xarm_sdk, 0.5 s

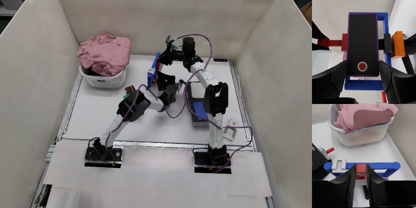R 525 20 245, 25 95 -18, 97 -26 0, 20. L 472 15 146, 97 22 1, 1 -2 -100, 68. Camera -200 26 988, 49 0 -87, 4 -100 2
right.set_servo_cartesian([524.7, 19.6, 245.0, -178.9, -79.7, 74.0])
right.set_gripper_position(196)
left.set_servo_cartesian([471.6, 14.6, 145.7, -89.4, -1.1, -77.1])
left.set_gripper_position(674)

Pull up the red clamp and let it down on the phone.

right.set_servo_cartesian([524.7, 19.7, 244.8, -178.9, -79.7, 74.0])
right.set_gripper_position(0)
left.set_servo_cartesian([474.0, 20.3, 126.3, -89.8, -0.6, -75.8])
left.set_gripper_position(501)
